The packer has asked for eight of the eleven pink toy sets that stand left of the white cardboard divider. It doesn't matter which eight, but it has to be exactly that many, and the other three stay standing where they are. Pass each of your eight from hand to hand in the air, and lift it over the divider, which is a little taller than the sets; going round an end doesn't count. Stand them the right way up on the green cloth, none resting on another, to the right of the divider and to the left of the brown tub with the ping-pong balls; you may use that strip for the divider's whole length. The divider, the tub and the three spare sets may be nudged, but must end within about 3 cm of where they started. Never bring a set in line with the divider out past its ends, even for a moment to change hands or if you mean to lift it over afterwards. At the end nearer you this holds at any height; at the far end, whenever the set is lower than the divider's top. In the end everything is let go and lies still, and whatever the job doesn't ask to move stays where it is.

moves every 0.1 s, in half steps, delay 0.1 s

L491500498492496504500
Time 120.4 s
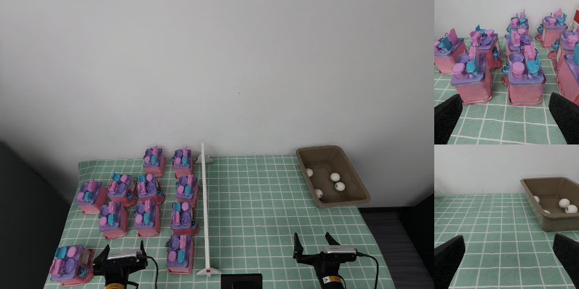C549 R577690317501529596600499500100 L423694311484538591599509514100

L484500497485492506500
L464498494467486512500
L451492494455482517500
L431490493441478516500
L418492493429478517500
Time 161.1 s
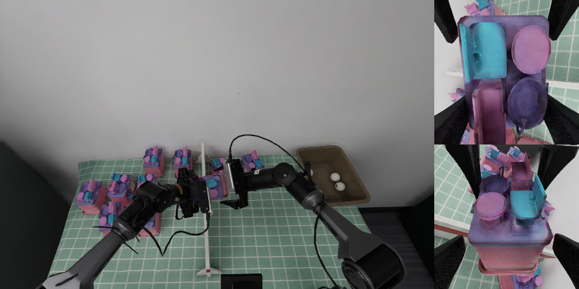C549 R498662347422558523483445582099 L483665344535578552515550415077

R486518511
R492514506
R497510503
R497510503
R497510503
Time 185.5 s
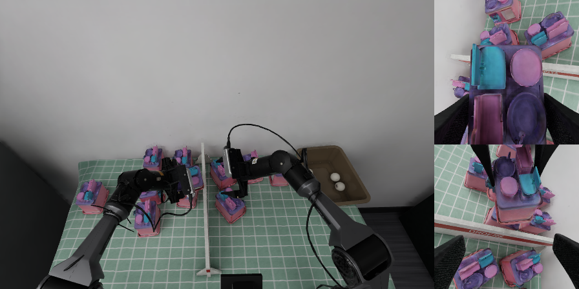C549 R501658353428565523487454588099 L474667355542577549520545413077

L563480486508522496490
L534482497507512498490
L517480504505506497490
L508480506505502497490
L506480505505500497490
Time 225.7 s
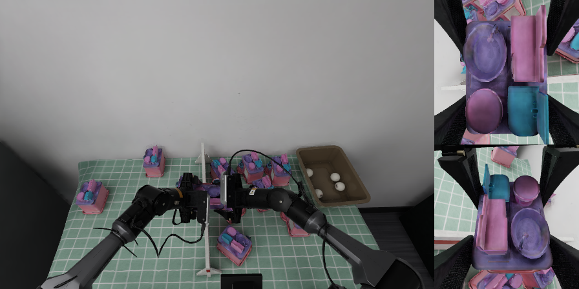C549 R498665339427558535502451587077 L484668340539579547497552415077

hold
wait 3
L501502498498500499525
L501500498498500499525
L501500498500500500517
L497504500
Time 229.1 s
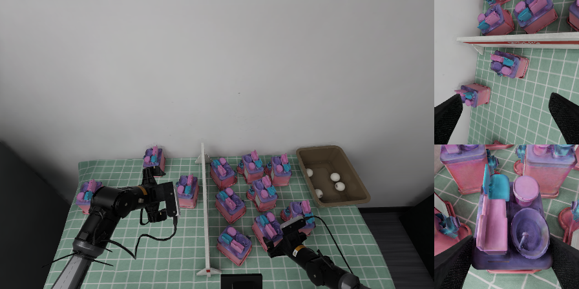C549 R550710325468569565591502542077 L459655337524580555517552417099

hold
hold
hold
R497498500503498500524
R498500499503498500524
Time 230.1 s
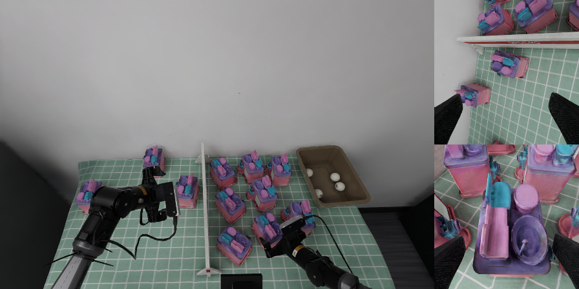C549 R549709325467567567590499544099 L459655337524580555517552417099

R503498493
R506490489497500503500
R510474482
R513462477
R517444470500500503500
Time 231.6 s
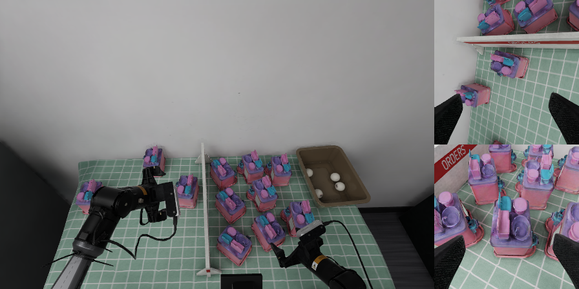C549 R554690315464562570589501546099 L459655337524580555517552417099

R500484503
R500488503
R500492503
hold
hold
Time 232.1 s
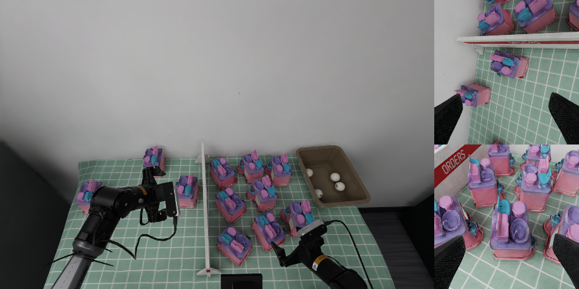C549 R554689315464560571589501545099 L459655337524580555517552417099

hold
hold
hold
hold
hold
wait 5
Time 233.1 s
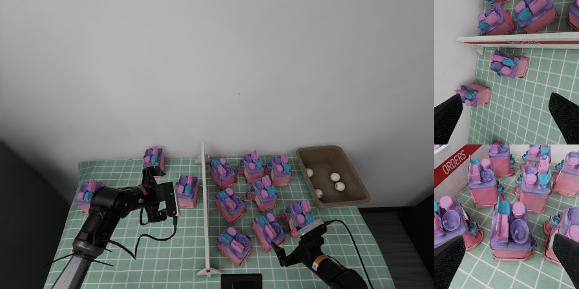C549 R554689315464560571589500545099 L459655337524580555517552417099

hold
hold
hold
hold
hold
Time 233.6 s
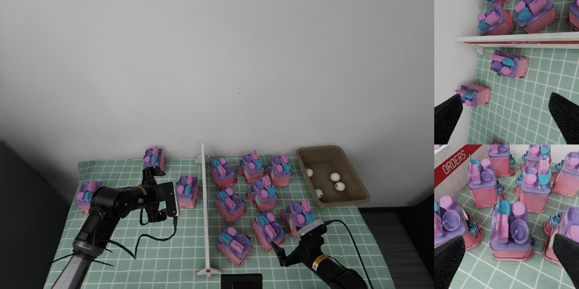C549 R554689315464560571589500546099 L459655337524580555517552417099

done
